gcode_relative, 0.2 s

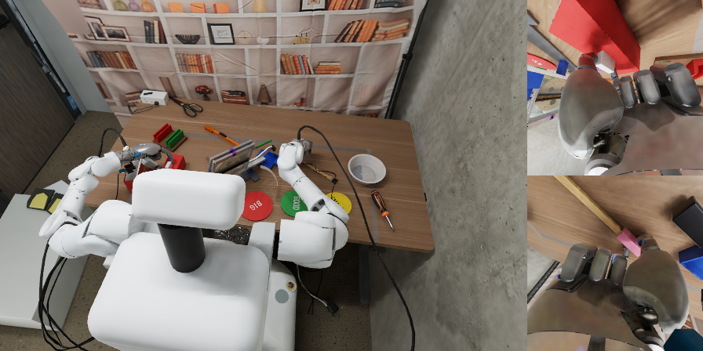R 668 -199 12, -2 -11 -99, -85 53 -5, 20, tips -61 -151 229, -58 -180 229, -31 -148 132, -10 -150 128, 9 -157 121. L 501 349 83, -2 -43 -90, 100 -8 1, 33, tips -60 149 218, -60 195 219, -28 156 122, -8 158 118, 12 163 109. Camera -287 -155 1106, 61 7 -79, 11 -99 0

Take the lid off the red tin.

T1 G91 G1 X-0.7 Y-0.7 Z-0.6 A0.0 B0.0 C0.0 S0.0
T1 M100 (thumb) 0.6 -1.1 -0.4
T1 M100 (index) 0.5 1.3 -0.4
T2 G91 G1 X0.0 Y0.0 Z0.4 A0.0 B0.0 C0.0 S59.3
T2 M100 (thumb) -4.7 -10.0 1.5
T2 M100 (index) -4.0 10.1 0.8
